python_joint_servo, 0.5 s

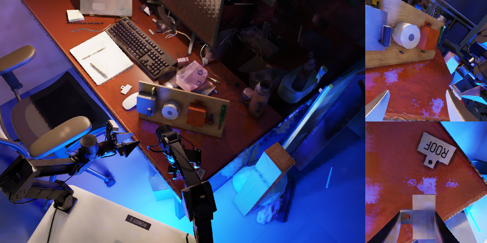R joints 43 112 94 -69 13 115, 304 -69 68, 15 -12 -98, -94 -31 -11, 44. L joints -18 70 15 48 23 -25, 310 129 133, 75 -65 -15, -52 -71 48, 73. Camera -153 -269 1244, 47 19 -86, 37 -93 0
right.servo_j([0.758, 1.955, 1.632, -1.211, 0.222, 2.003])
right.gripper.move(0.044)
left.servo_j([-0.312, 1.217, 0.258, 0.832, 0.401, -0.442])
left.gripper.move(0.073)

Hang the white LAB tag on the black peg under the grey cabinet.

right.servo_j([0.651, 1.786, 1.504, -1.006, 0.037, 1.804])
right.gripper.move(0.000)
left.servo_j([-0.370, 1.525, 0.422, 1.099, 0.579, -0.606])
left.gripper.move(0.072)
